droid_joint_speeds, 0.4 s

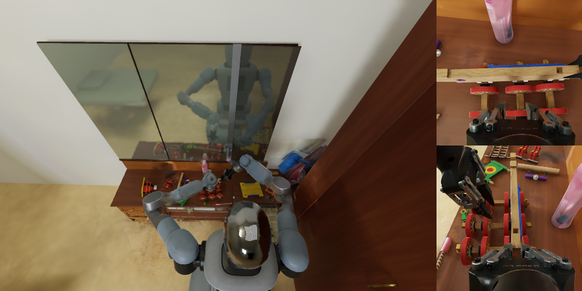R joints 16 81 -70 37 44 -2 -62, 594 87 95, -11 63 -77, 99 17 -1, 14. L joints -5 -48 53 -97 -134 23 -72, 529 168 83, 32 6 -95, 11 -99 -2, 35. Camera -124 76 1340, 66 2 -75, 3 -100 0

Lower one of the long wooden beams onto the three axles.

[0.00, 0.00, 0.00, 0.00, 0.00, 0.00, 0.00, 1.00, -0.13, -0.05, 0.12, 0.15, -0.24, -0.05, 0.05, 0.67]
